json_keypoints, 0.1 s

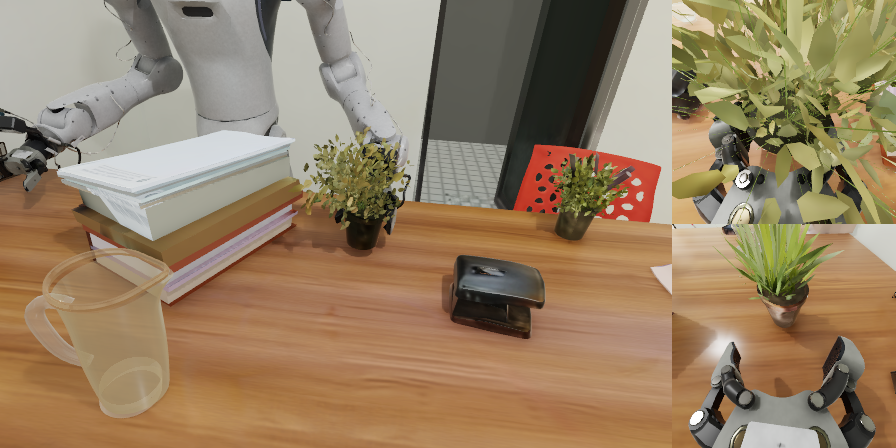R 382 -369 68, 96 -1 -29, -1 -100 0, 119. L 356 417 68, 95 -9 -30, -10 -100 0, 92. Camera 1110 466 498, -86 -12 -50, -16 99 4
{"right": {"points": [266.9, -367.5, 103.6, 382.3, -298.9, 68.4, 381.0, -438.2, 68.5]}, "left": {"points": [242.0, 428.2, 103.9, 350.7, 361.3, 68.3, 361.4, 473.2, 68.2]}}

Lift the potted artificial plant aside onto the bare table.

{"right": {"points": [267.0, -367.4, 103.5, 382.3, -298.2, 68.4, 381.1, -438.7, 68.5]}, "left": {"points": [293.2, 435.0, 110.2, 406.7, 395.1, 75.5, 409.2, 466.9, 75.4]}}
